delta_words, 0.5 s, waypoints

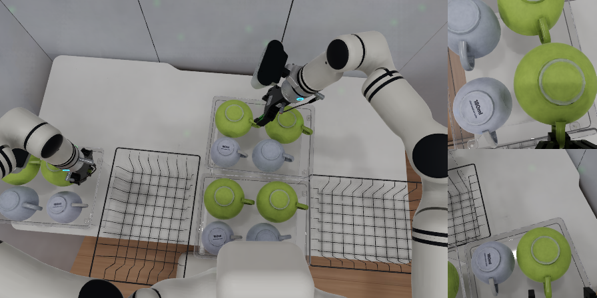R 99 776 340, -33 94 11, 34 1 94, 61. L -352 849 199, -11 99 3, 24 -1 97, 11. Camera 1032, 0 96 29, 100 0 0

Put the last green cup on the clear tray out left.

R right 0 tipaway 0 open 1 L right 1 down 17 near 1 tipaway 0 close 11
